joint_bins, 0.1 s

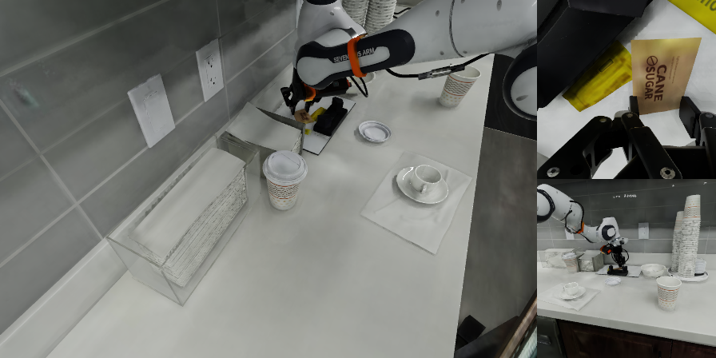R joints 6 57 -6 -61 -1 130 31, 822 11 17, 19 -10 -98, 44 90 -1, 41. Camera 271 601 576, 51 -43 -74, -64 -77 1

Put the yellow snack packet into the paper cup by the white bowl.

125 133 132 137 128 126 114 5
